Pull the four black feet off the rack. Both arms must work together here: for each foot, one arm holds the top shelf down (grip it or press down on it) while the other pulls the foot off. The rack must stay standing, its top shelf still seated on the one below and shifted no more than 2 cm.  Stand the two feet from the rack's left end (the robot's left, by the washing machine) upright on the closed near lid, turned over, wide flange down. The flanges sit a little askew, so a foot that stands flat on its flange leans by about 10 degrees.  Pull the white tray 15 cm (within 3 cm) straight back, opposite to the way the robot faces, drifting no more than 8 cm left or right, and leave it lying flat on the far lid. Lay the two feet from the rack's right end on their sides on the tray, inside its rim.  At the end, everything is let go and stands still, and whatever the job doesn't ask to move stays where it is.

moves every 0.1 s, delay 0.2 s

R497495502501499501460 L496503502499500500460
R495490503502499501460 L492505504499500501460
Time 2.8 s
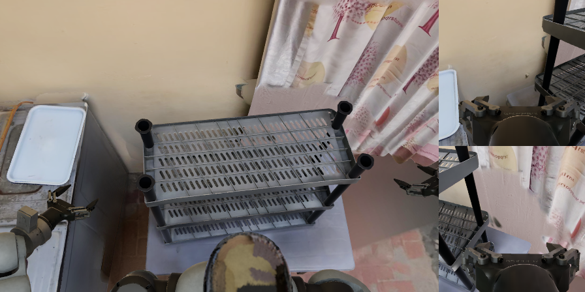C563 R661766364461561569588503547102e648743237 L403760343533557575591502458102e401729201

R494487504503498501460 L489507505498500501460e490476504
R493485504504498501460e504486495 L489508505498500501460e489470504
R493485504504498501460e505483493 L488508504497499501460
R494490502502498501460 L489507504498499501460
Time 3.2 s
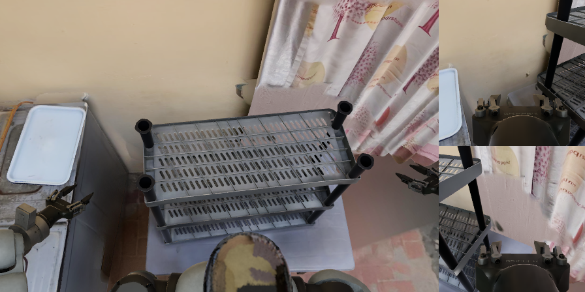C563 R659761365459557571587503548055e648743237 L401762344533558574591502458055e399725202

R494489503502499501467 L488506505498500501468
R494487504503499501481 L488507505498500501482e491484508
R496490503e503488497 L493505503e494485505
R496491502502499501500e504486496 L492505503
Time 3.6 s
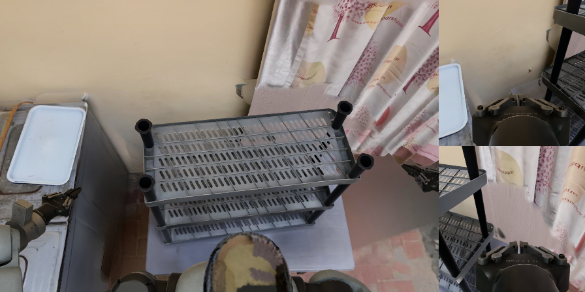C563 R657757366456554572586503550003e649739236 L396765346533561572591502458002e395720205

R494492502501498500500 L491505505499500501500
R493488503502498501500 L489507505498500501500
R492487504503498501500 L489508505497500501500
R492486504503498501500 L489508504
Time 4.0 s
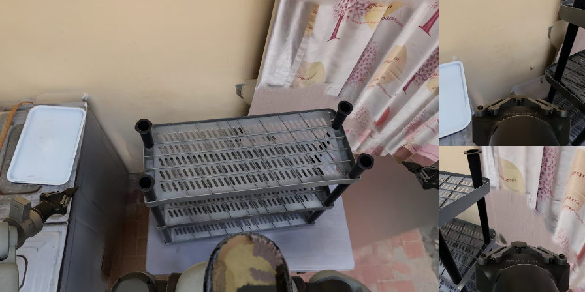C563 R655753367454551573585502552000e650736235 L393767348532562571591502458000e393716207

R492486504503498501500e503490499 L489508504498499501500
R492486504503498501500e503488498 L489508504
R493489503502498501500 L489508505498500501500
R495493502 L492505503
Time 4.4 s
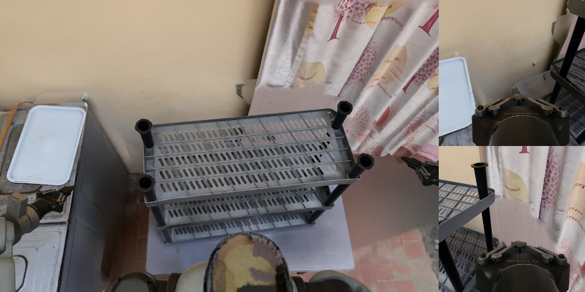C563 R652747369451546574584502554000e651734235 L389769350531565570591502458000e390715211

R495492502502499501500 L493505503498500500500
R493489502502498501500 L491506504
R492487503503498501500e502493500 L489508504498500501500
R491486504503498501500e502491499 L489508504498500501500
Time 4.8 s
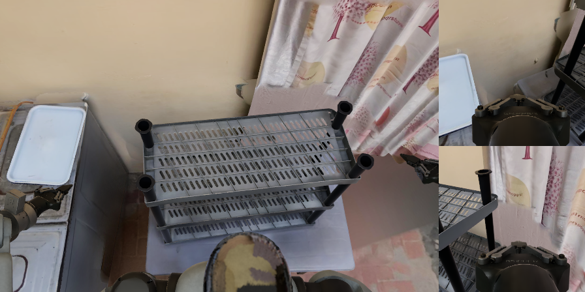C563 R649744370449544574583502556000e651732236 L386771351531566568591501458000e388715214

R492489503502498501500 L490507504498500501500
R491488503502498501500 L489508504498500501500
R491488503503498501500 L489508504498500501500
R491486503503498501500 L489508505497500501500
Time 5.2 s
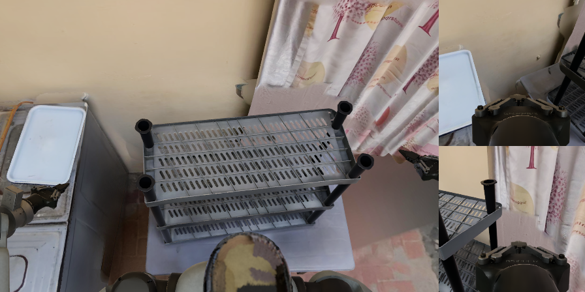C563 R646738371446540574581502558000e652730236 L382774353530568567591501458000e386714217

R495491502 L493505503e497506506
R494492502501499501500 L493505502e498507505
R492489503502499501500e502493500 L492506504499499500500
R490487503502498501500e502491500 L490507505498499501500
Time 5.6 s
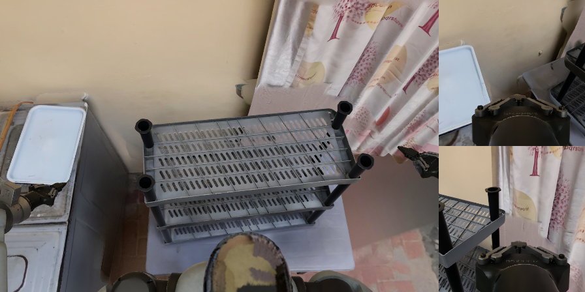C563 R643734372444537574580501560000e652730236 L379777355529571565591501458000e383714221

R490489502502498501500 L489507505
R490489503502498501500 L488508504498500501500
R490489503502498501500 L488508504497500501500
R490487503502498501500 L489507505
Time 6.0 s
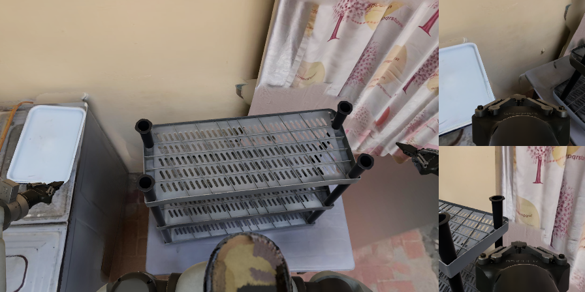C563 R640730373442534574579501561000e653728237 L375779357528572564591501458000e382715224

R491488503502498501500 L489507504498500501500
R494492502 L493506502
R493492502502498501500 L493505503498500501500
R491490502502498501500 L491507503
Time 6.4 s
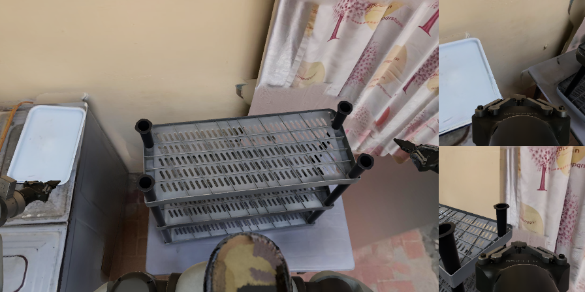C563 R636725374440531573577501563000e653728238 L371781358528574562591501458000e380714228

R490489502502498501500 L490508504498500501500e497505509
R489488502502498501500 L489508504e497505510
R490488503502498501500e502492501 L490506506498499500500
R489489503502498501500e502491501 L489507505
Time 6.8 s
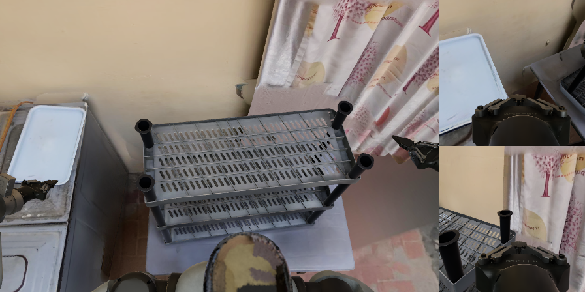C563 R633721374437528573576500565000e653727239 L368784360527576560591501458000e379714231

R490491502501498501500 L489507504498500501500
R489490502501498501500 L489508503498500501500
R493493501 L493505503
R497497500 L493506502498500501500
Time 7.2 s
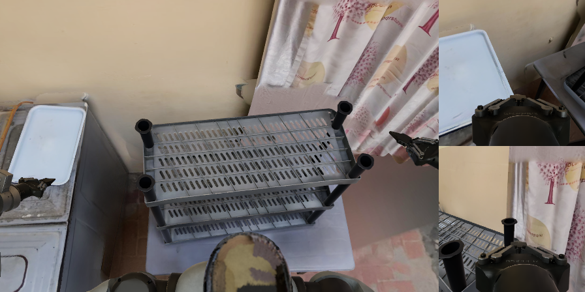C563 R629717375435525572574500567000e654725239 L364786362526577558591501458000e377714236

L491507504
L488508505497500501500
L487509504497499501500
L487509505498500501500
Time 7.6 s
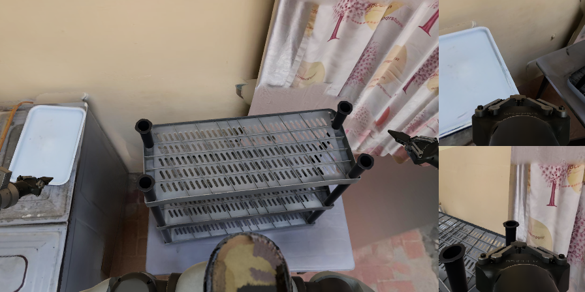C563 R628716375434525571574500568000e654725240 L360789364525579556591501458000e376714240

L487510505498500501500
L487509505497499501500
L487508504497500501500
L487509504497500501500
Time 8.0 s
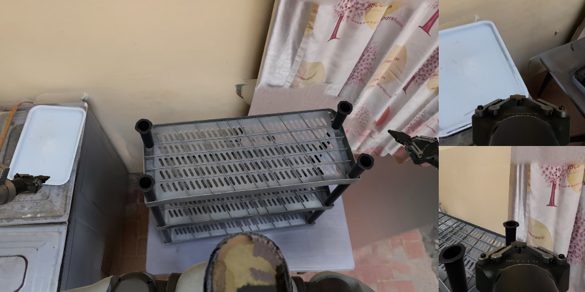C563 R628716375434525571574500568000e654725240 L356792366524581554591501458000e375713245

L487509504e498503513
L488508504498499501500e499504512
L489506504
Re501494499 L491506504498500501500
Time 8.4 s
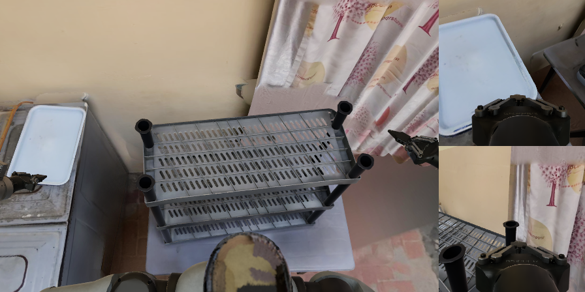C563 R628716375434525571574500568000e654724240 L351795368523583551591501458000e374713251

Re501494498 L494504502
L494503502
L493505501
L494505502498500500500
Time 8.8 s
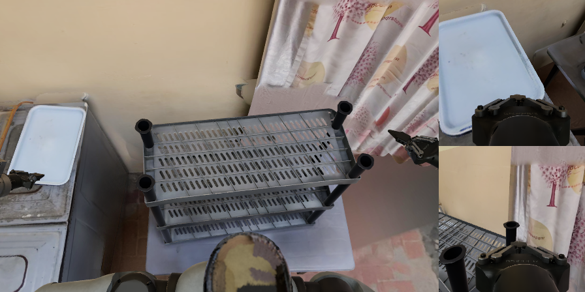C563 R628715375434524571574500568000e654723239 L348797369522584550591501459000e373713255

L495505502
L495504502
L494504500499500501500
L495503501
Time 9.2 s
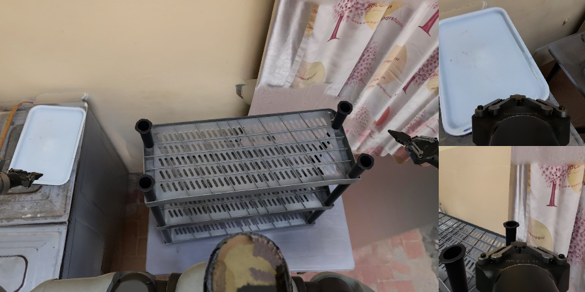C563 R628716375434524571574500568000e654723239 L346798370522585549591500458000e373712258

L498502501
L497503500
L497503501499500500500
L497503501
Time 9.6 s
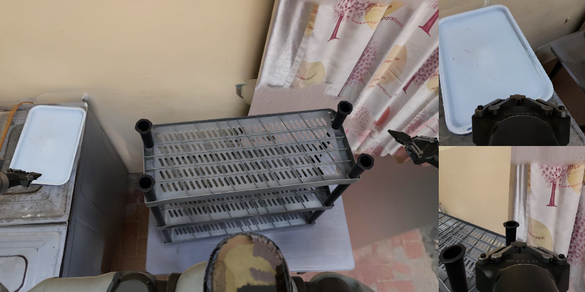C563 R628716375434524571574500568000e654723239 L344799371521585548591501458000e373712260

L497503501
L497503500499500500500
L498502500
L497502501
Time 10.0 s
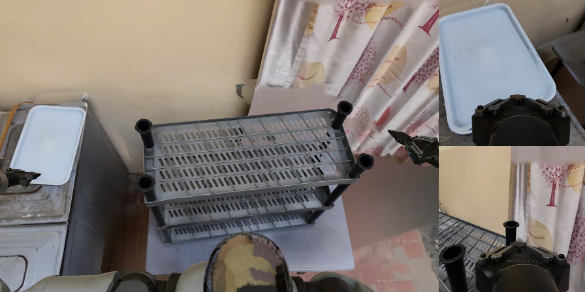C563 R628716375434524571574500568000e654723239 L343800371521585547591501458000e373712262

L496504501499500500500
L497503501
L497502501
Re500495499 L497503501499500501500
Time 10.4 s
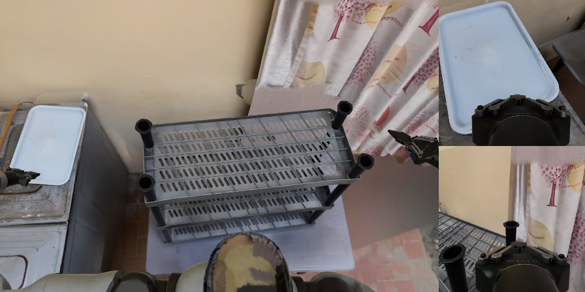C563 R628716375434524571574500568000e654723239 L342801372521586547591500458000e373712264

Re500494499 L497503500
L498502500
L498501499
hold
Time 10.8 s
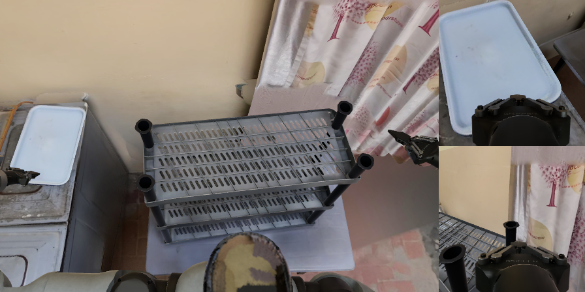C563 R628716375434524571574500568000e654722239 L341801373521586546591501458000e373711266

hold
R497498500 L500507499
R494496500501499501500 L501512497
R492495500 L501515495
R492496500 L501515496
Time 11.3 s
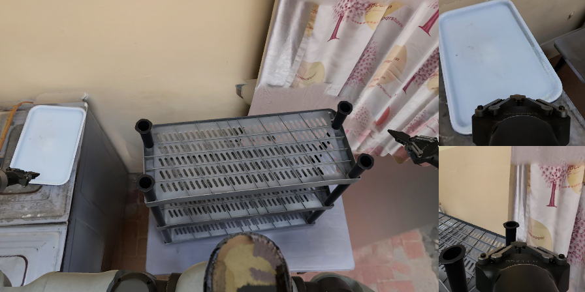C563 R627715375434524571574500568000e654722239 L341803372520586546591501458000e373711266

R492497500500498500500 L501513496
R491494499 L500511498
R490492500501498501500 L500511500
R489493500 L500510500
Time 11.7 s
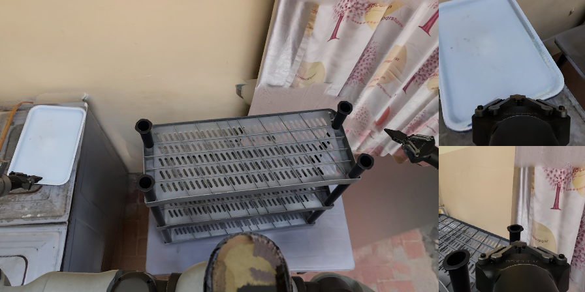C563 R624714375433523570572500569000e654722239 L341808371520586546591501458000e373711266

R488494500 L499506495
R487493499500498501500 L499504491
R488492499 L500504489
R492495500 L500504485
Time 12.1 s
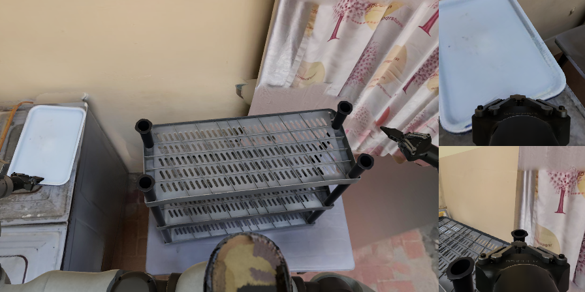C563 R620711375431522569571500570000e654721240 L342810371521586547591501458000e373711267

R493496500501499500500 L500504482
R494496499 L499504479
R494496500500499500500 L499504479
R494496500500499501500 L500504479
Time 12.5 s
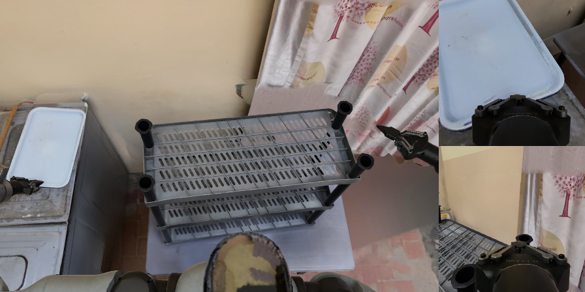C563 R617709375430521568570500572000e655721240 L342810367521586547591501458000e373712262

R494496500 L501504479e501507482
R496498499 L500504485e501507488
R496498499500499500500 L501504487
R496497499e501495500 L502504483
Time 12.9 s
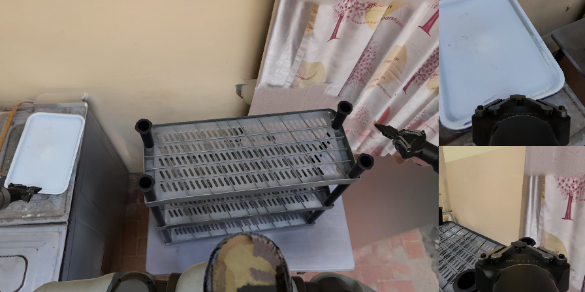C563 R615707375429520568569500572000e655721241 L342810361520586547591502458000e373713255

R494496500500499500500 L501504479
R494498500 L501504480
R494497500500499500500 L501504480
R494497499501499501500 L501504479
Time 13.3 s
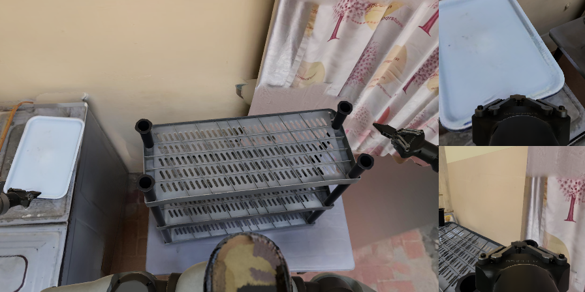C563 R613706375428520567568500573000e655720241 L343810356520586547591502458000e374714250

R496498500 L501505485
R496499500 L501504485
R496499500500499500500 L501504482
R494498499 L500505479
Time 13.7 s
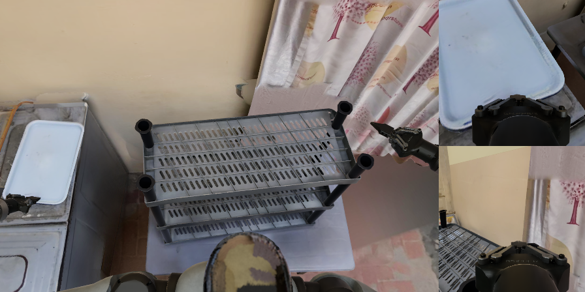C563 R611705375428519566568500574000e655720241 L343810352520586547591502458000e375715245

R494497499 L500505479
R494497499500499501500 L501504478
R494496499 L501504478
R496498500 L500505485
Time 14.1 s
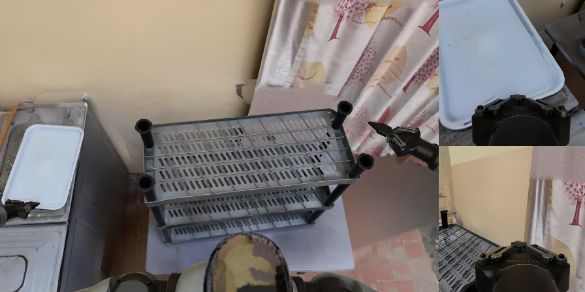C563 R609704375427518566567500574000e655719241 L344810346520586547591502458000e376715241

R496498500 L500505485
R495497500500499500500 L501504482
R494496500 L501505478
R494496499 L500505478e505506486
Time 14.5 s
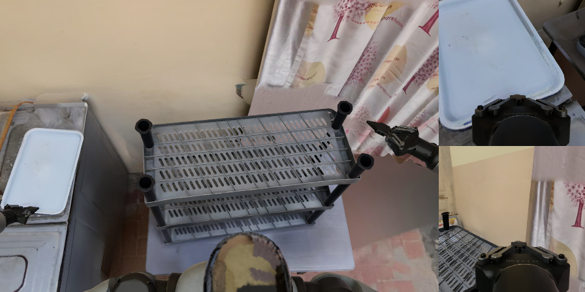C563 R607703375426518565566500575000e655719242 L344810342520586547591502458000e377715236

R494496499500499500500 L500505478e505507485
R493496499 L501505479
R496497500 L501505485
R493495500501498501500 L501505487
